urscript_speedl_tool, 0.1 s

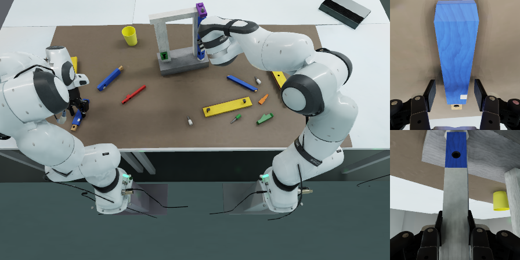R 33 851 857, -48 62 62, -78 1 -62, 29. L -589 1017 526, -7 90 -42, 98 -1 -20, 57. Camera 1034, 0 92 40, 100 0 0

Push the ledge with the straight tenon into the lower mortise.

speedl(in_tool([0.000, 0.000, 0.000, 0.00, 0.00, 0.00]), a=5) # right
rq_move(254) # right
speedl(in_tool([0.000, 0.000, 0.000, 0.00, 0.00, 0.00]), a=5) # left
rq_move(89) # left
